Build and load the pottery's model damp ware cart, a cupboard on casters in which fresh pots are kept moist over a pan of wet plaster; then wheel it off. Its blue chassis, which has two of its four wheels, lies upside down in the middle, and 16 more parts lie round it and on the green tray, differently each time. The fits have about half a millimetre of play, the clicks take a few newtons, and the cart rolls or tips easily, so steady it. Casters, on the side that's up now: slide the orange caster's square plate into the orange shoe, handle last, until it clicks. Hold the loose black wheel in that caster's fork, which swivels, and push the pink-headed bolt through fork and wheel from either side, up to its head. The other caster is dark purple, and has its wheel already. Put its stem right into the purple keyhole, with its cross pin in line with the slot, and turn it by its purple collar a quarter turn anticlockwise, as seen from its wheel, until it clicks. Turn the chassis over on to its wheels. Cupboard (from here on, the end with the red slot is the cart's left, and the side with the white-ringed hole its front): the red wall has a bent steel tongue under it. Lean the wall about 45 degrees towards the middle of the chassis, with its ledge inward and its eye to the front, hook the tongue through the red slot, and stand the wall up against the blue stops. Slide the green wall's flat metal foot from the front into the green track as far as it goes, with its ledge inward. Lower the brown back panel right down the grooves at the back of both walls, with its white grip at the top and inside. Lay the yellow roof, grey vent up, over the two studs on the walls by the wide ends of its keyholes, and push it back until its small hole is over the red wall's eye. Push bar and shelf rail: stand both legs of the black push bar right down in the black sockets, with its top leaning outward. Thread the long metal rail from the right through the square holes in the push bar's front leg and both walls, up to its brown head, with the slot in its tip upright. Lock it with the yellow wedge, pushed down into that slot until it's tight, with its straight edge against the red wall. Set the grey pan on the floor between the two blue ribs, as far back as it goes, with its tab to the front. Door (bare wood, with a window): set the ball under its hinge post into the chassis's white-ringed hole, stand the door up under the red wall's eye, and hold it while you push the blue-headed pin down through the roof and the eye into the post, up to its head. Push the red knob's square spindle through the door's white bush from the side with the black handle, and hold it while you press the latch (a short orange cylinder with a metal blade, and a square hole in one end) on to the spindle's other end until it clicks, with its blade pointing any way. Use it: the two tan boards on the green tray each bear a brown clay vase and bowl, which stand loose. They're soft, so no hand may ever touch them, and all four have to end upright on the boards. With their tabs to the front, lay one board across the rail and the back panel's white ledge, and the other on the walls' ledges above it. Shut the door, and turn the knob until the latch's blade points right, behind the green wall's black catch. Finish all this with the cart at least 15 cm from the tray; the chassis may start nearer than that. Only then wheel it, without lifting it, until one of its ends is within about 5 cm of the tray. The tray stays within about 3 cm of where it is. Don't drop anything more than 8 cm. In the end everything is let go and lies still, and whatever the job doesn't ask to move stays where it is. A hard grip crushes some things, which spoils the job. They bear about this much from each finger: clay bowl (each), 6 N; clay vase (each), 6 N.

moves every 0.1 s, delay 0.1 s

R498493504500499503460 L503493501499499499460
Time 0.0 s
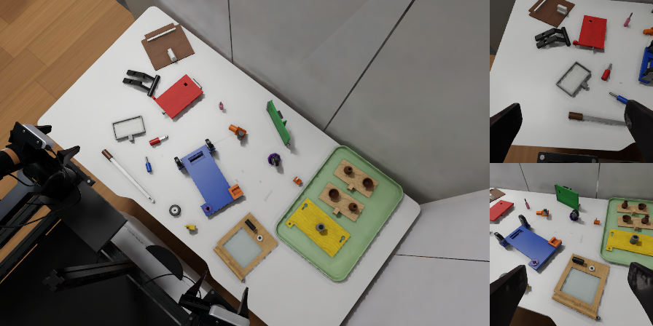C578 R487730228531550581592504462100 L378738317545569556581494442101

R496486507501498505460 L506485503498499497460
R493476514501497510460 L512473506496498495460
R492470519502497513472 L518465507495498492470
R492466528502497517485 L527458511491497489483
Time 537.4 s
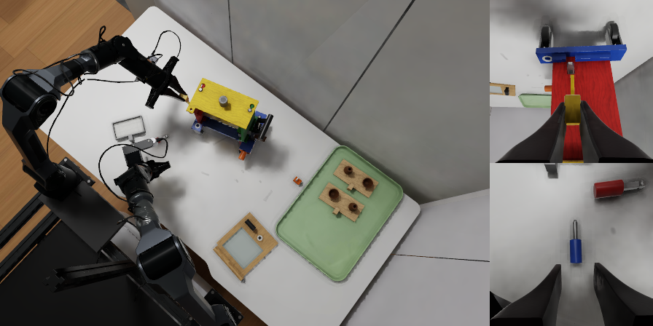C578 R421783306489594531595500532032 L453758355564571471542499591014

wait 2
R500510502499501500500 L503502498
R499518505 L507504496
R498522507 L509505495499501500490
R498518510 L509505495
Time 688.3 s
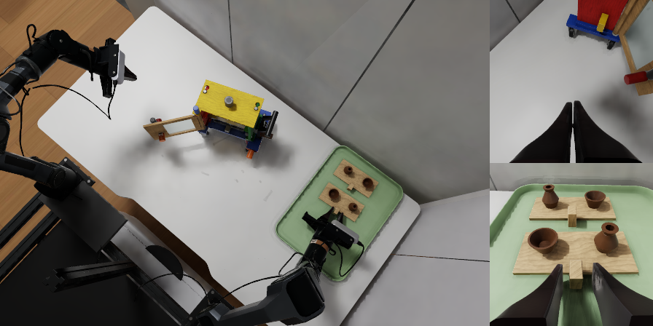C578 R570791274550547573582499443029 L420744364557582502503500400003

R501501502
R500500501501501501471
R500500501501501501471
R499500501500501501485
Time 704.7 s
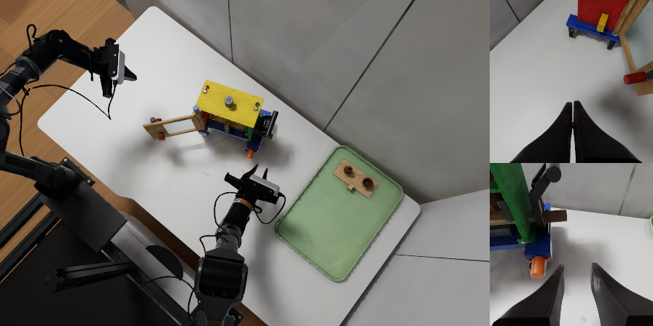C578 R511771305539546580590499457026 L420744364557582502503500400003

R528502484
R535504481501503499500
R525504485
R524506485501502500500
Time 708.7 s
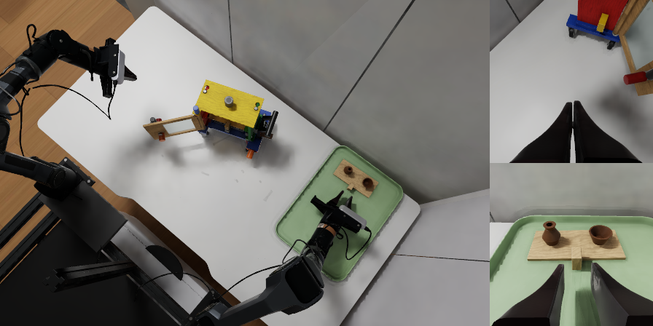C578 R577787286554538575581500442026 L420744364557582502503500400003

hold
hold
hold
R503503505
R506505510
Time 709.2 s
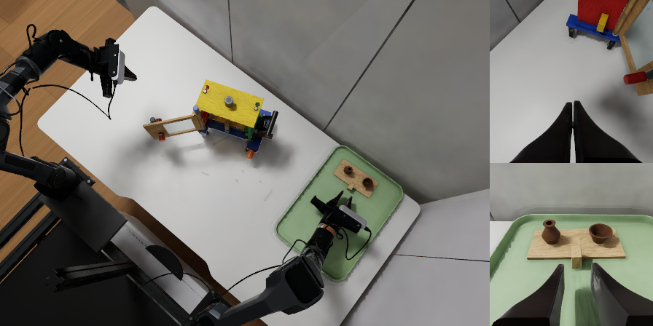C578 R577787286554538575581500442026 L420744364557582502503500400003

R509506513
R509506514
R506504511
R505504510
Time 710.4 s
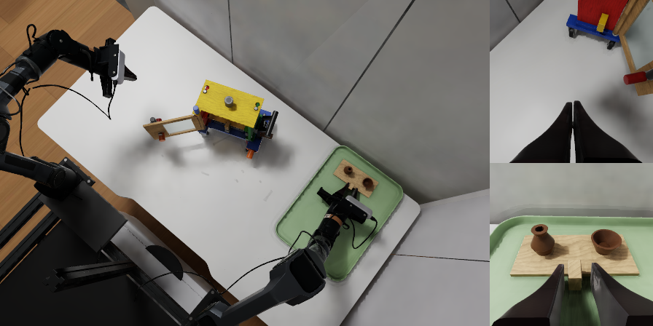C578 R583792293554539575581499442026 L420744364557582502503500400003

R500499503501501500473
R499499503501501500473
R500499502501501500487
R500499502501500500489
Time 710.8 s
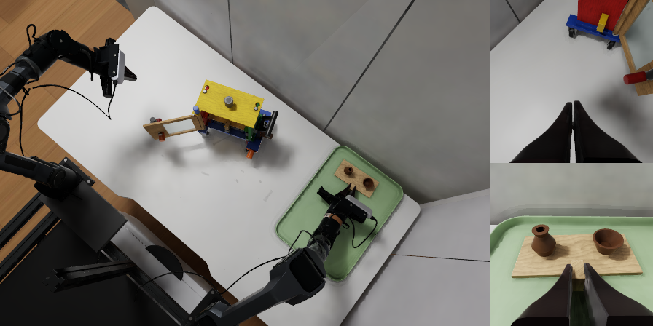C578 R583792294554539575581500442011 L420744364557582502503500400003

R500499502501500500489
R500499502501500500489
R500498501
R499498501
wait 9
R499494501
R499488500
R496478499
R494469499
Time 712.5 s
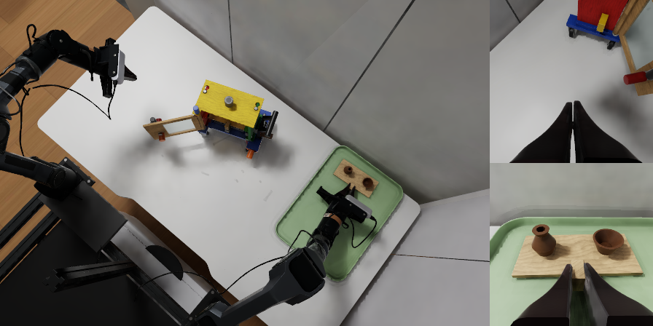C578 R583792294554539575581500442011 L420744364557582502503500400003

R481467500500499500490
R469468500499498500490
R461475500499497500490
R459480499499497500490
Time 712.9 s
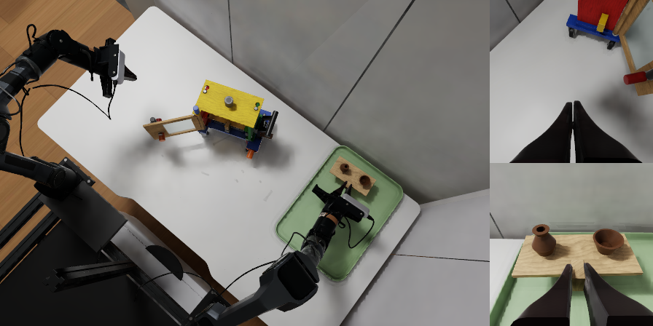C578 R576781294552538576582501443011 L420744364557582502503500400003

R469485499
R469485499500498498490
R467483500500498498490
R471485500500498498490
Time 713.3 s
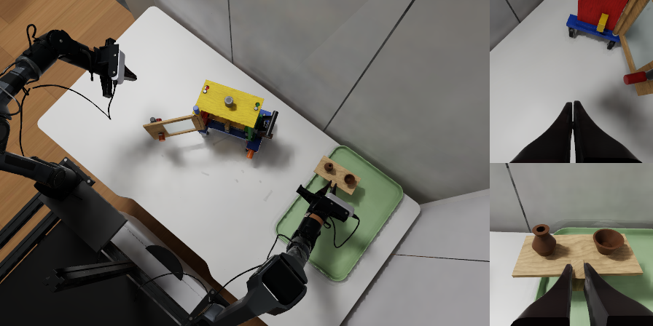C578 R563777294550540577584502445011 L420744364557582502503500400003

R469485501500498498490
R467485500501498498490
R471487500501498498490
R469486500500497498490
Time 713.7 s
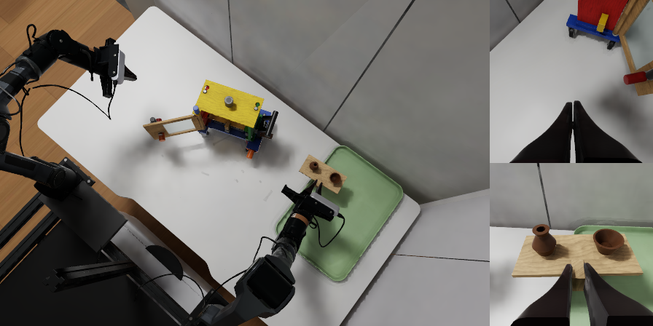C578 R552773294547540578585502447011 L420744364557582502503500400003

R466485500500497498490
R470487500
R468488500500498498490
R466487500501498499490
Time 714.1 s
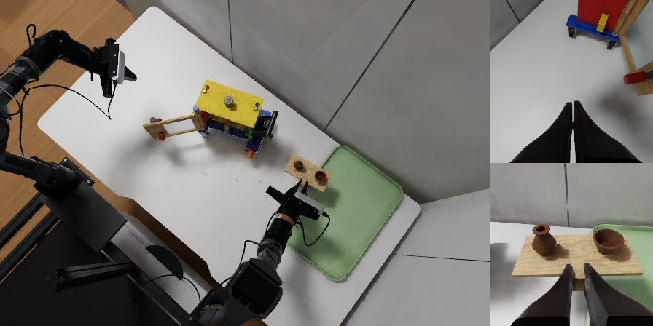C578 R540770294545540580587501450011 L420744364557582502503500400003

R470488500
R469488500501498498490
R466488499500498498490
R470489499
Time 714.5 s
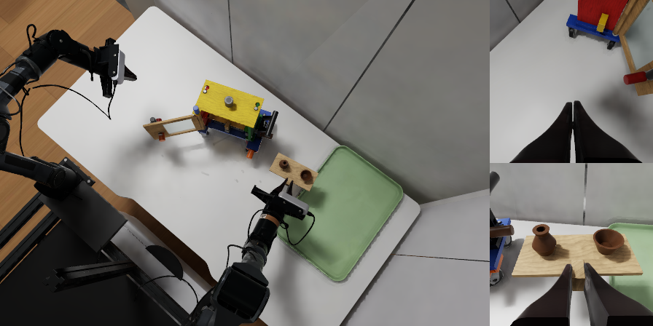C578 R529767294543540581588501453012 L420744364557582502503500400003

R468489500500498499490
R466489500500498499490
R469491500
R468492500499498499490
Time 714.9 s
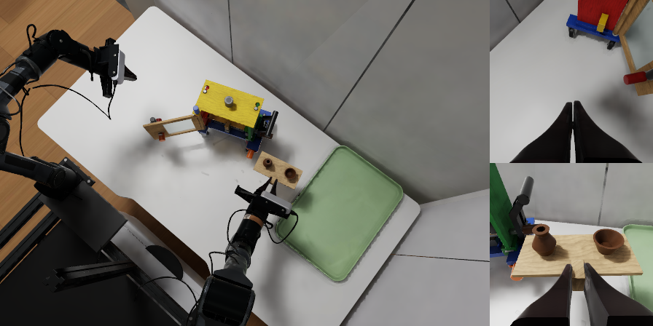C578 R517763294541539583589501455012 L420744364557582502503500400003

R465493500499498500490
R469494500
R467494500499498500490
R464494501498497500490
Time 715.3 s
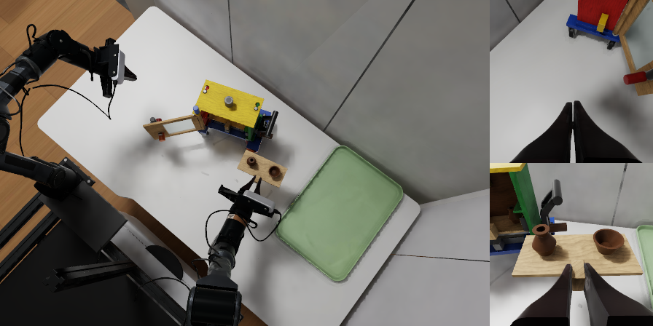C578 R506760295539538584590501457012 L420744364557582502503500400003

R468495502498497499490
R467495503
R464493506499498500490
R468491507
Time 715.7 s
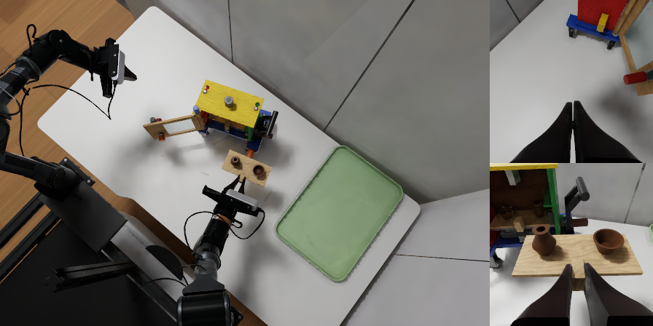C578 R495759295537540584592500460012 L420744364557582502503500400003

R468491510500497500490
R464491512500497500490
R468492512
R471495517499497500490
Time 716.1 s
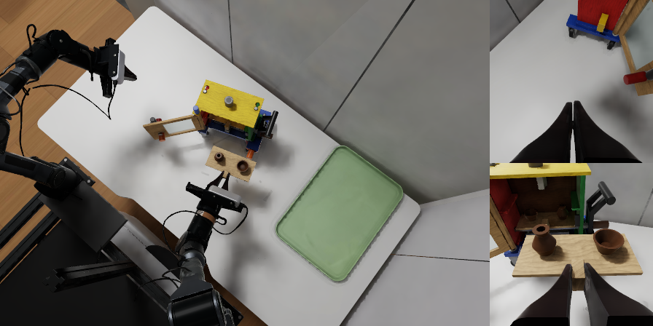C578 R483756298534539585593500463012 L420744364557582502503500400003

R476497520
R477497522499497500490
R483499515
R492501515
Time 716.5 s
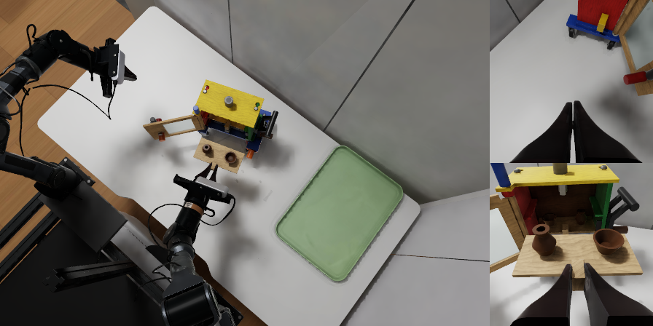C578 R476754304533539586593501464012 L420744364557582502503500400003

R499502515
R501501517
R502501515
R501500514
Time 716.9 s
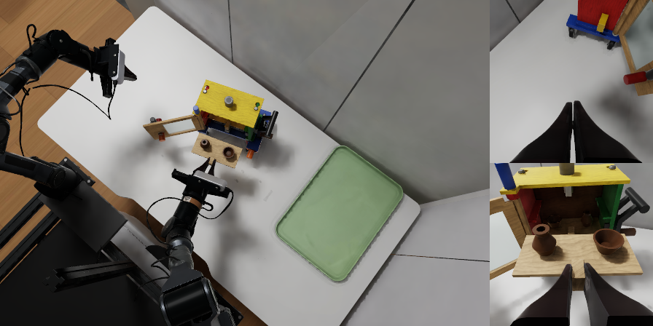C578 R475755307532539586593501464012 L420744364557582502503500400003

R500500510
R500500510
R500500511
R501500513
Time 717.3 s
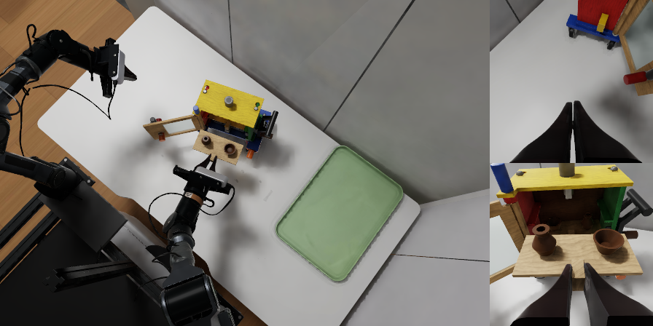C578 R476755310533539586593501464012 L420744364557582502503500400003

R500500511
R499500508
R499500506
R499500505
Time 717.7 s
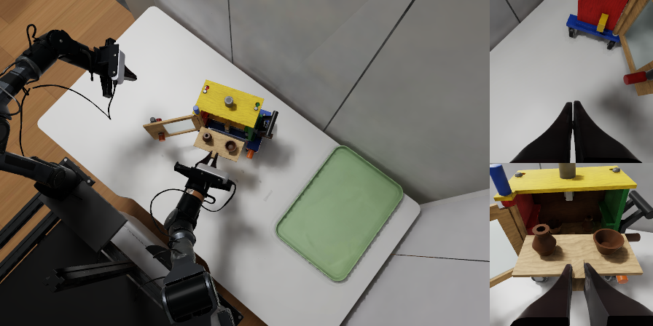C578 R477755312532540586593501464012 L420744364557582502503500400003

R498500505
R498500505
R498500504
R498499504
R498500504
R498500504
R498500504
R498499504
R498500504
R499500504
R499500503
R499499503
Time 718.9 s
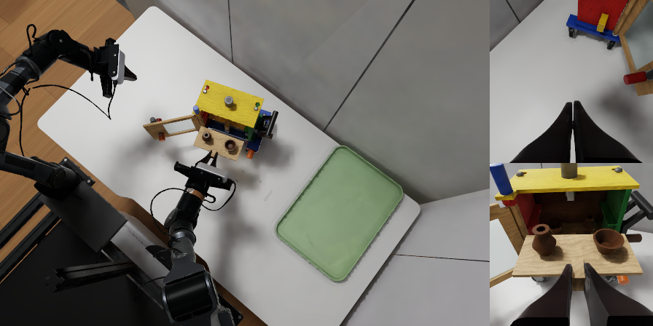C578 R476755312532540586594501465012 L420744364557582502503500400003

R499499503
R499499503
R499500503
R499499503
R499500502
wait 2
R501499506499499499490
R502499511499499498490
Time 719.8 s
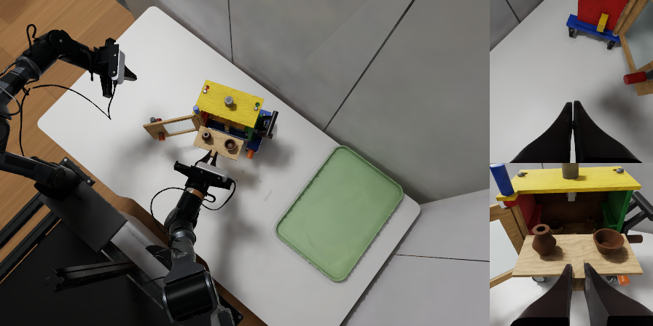C578 R476755313532540586594501465012 L420744364557582502503500400003

R505499516
R506499519
R507500521
R507500521
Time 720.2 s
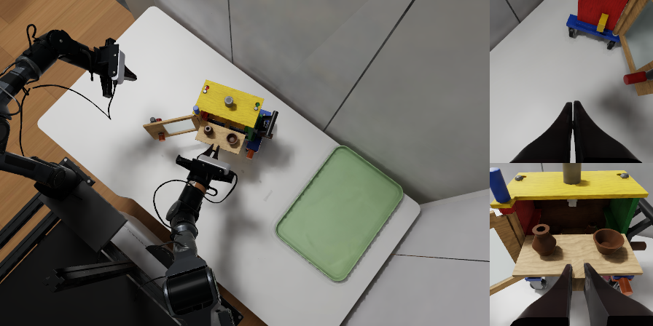C578 R478755317532540586594499465012 L420744364557582502503500400003

R507500521
R507499521
R508499522
R508499522
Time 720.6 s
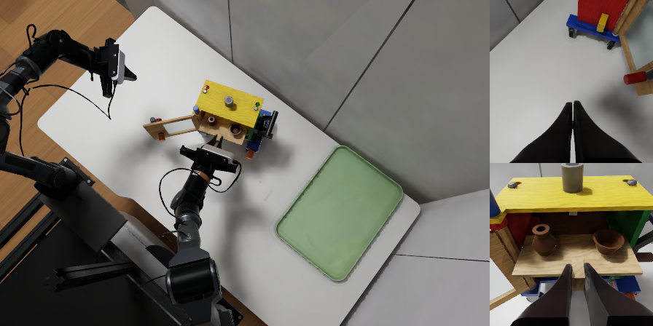C578 R480755324532540586594500465012 L420744364557582502503500400003

R507499521
R506499519
R504499514
R504500512
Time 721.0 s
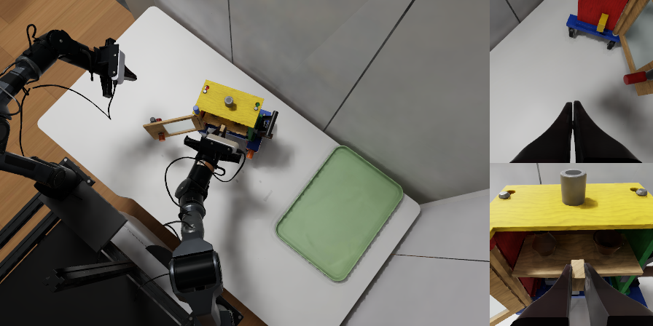C578 R483755331532540586594499466012 L420744364557582502503500400003

R504500511
R504500510
R503499510
R503499509
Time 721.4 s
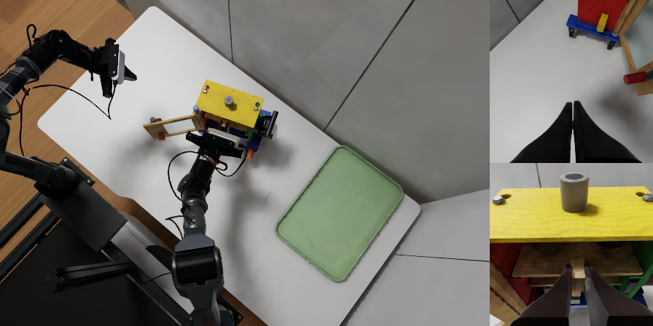C578 R484755334531540586594499466012 L420744364557582502503500400003

R503499509
R503500507
R502499504
R502500502
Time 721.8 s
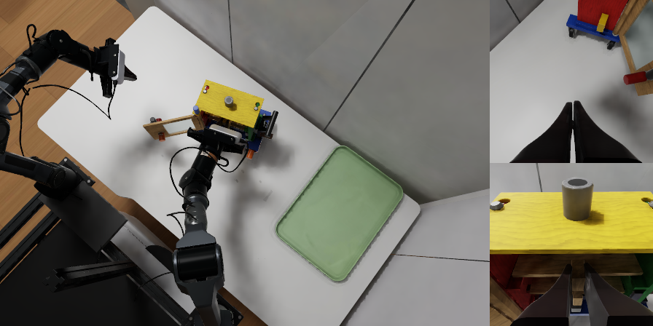C578 R484755337531540586594498467012 L420744364557582502503500400003

hold
hold
hold
hold
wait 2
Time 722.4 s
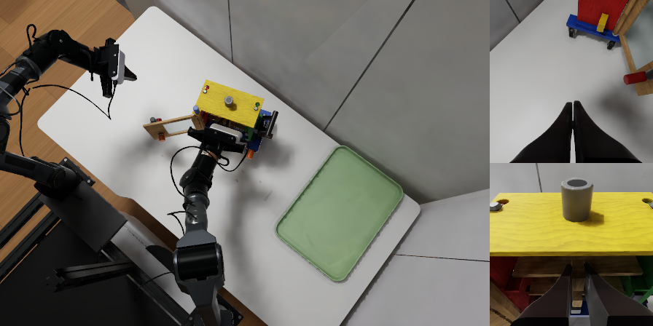C578 R485755337531540586594499467012 L420744364557582502503500400003

hold
hold
R500500501
R500500502500500501490
R500500503
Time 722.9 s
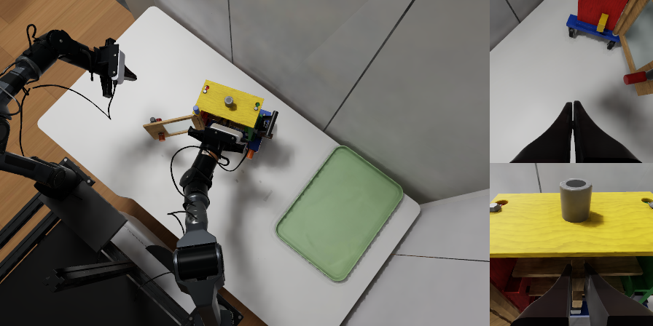C578 R485755338531540586594499466012 L420744364557582502503500400003

R500501503
R501502502
R500502501
R500502500
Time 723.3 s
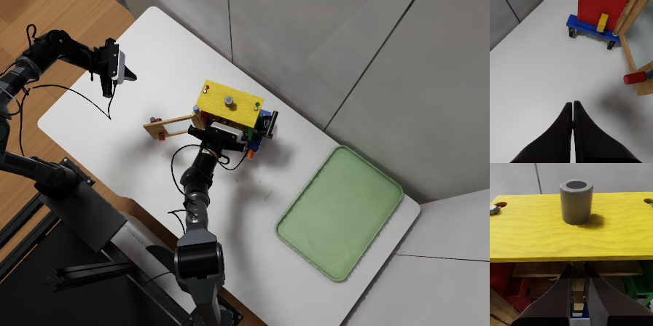C578 R485755338531541586594500466012 L420744364557582502503500400003

R500502500
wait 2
R500500500501500500516
R500500500501500500516
R500500500500500500513
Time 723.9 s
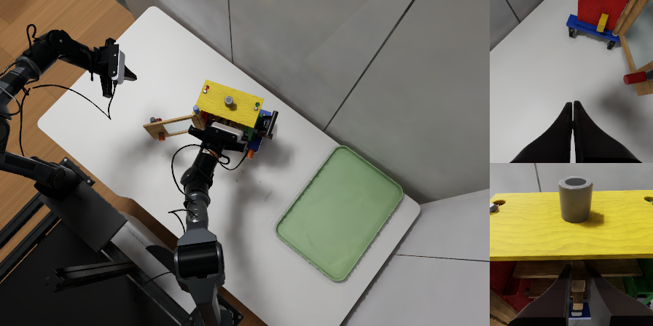C578 R485756339531541586594500466019 L420744364557582502503500400003

hold
hold
hold
hold
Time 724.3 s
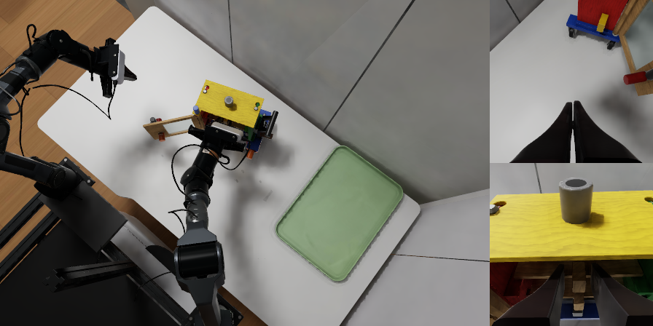C578 R485755339531541586594501466026 L420744364557582502503500400003

hold
hold
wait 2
R497500493 L507501496500503500500
R494499486 L513503492500505499500
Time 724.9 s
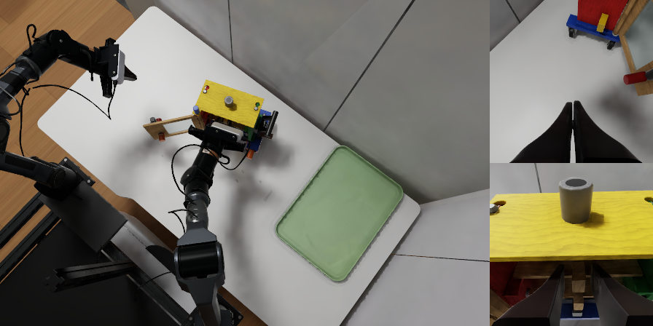C578 R485756338531541586594500466026 L420744364557582502503500400003

R491499474 L523505487500508499500
R488496467 L529506484500510499500
R491496460501499500500 L533507481500511499500
R496498457500498498500 L535507479500511499500
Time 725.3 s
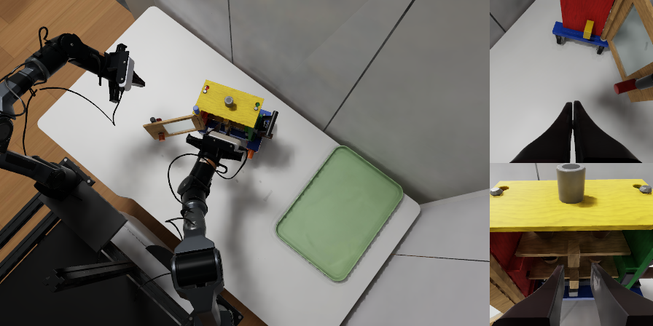C578 R483756330531542585594499466026 L427746359557582496493500400003

R499498464500498498500 L529505483500509498500
R505500466499497497500 L527505482500507498500
R510502465498496496500 L527505481501507498500
R512504465498495495500 L526505480501507499500
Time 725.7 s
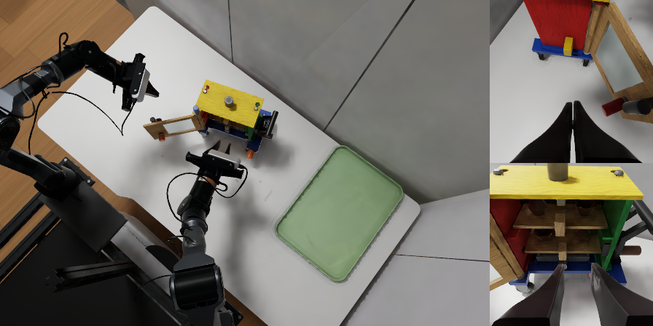C578 R484757318530543585595496468026 L436748352557581489482499402003

R517506464497495495500 L520505478500505499500
R519506464497495494500 L515504477
R519506467497495495500 L511504479500501499500
R519507467497494495500 L507503479
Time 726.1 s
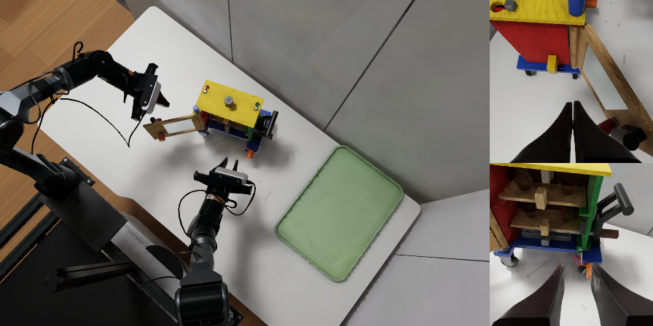C578 R490759306529546584596490473026 L443750345557581486475500403003

R520508467497494494500 L505501480
R514506474498495495500 L503499485
R512505476498495496500 L503499486
R513504477498496496500 L503498485499497500500
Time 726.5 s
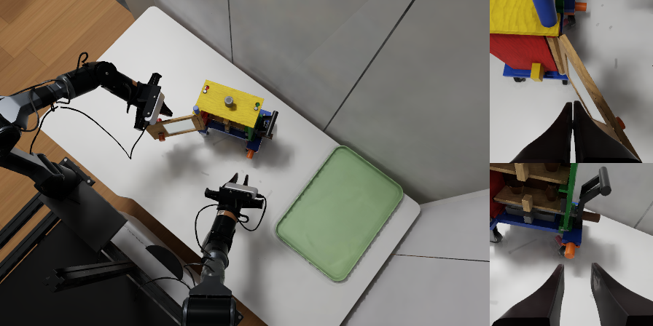C578 R496762296527548583596483478026 L445751339557581485474501403003

R512504478498496497500 L503498481499493499500
R510504480498496497500 L503498478499489499500
R504502488500497498500 L505499476499486499500
R500500493 L508498475499485498500
